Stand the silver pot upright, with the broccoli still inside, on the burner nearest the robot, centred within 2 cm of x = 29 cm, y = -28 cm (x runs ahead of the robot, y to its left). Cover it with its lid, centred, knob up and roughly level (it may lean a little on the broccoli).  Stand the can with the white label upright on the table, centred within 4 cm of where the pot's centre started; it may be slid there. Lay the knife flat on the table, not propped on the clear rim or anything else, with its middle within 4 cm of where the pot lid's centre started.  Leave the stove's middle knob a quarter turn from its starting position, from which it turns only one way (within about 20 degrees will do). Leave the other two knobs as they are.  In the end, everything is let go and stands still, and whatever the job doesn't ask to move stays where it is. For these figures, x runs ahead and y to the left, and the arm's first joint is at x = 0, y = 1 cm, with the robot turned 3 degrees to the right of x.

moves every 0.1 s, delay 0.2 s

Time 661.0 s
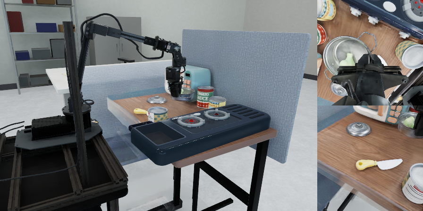C519 R515564460503600500441502419010

R500493471500519500491
R499494471500519500491
R499493470500520500491
R499493470500520500491
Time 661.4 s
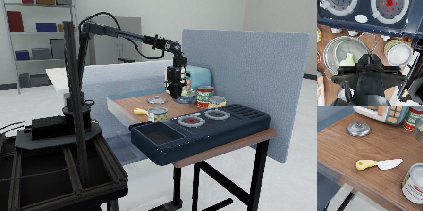C519 R514562449501600500422500438010

R500495471500519500491
R500497470500519500491
R500501470500519500491
R500505470500519501491
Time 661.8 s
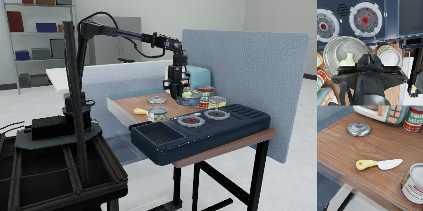C519 R514559438501600500408501461010

R500507473500518501491
R501507476500518501491
R501509481500510501491
R502511485
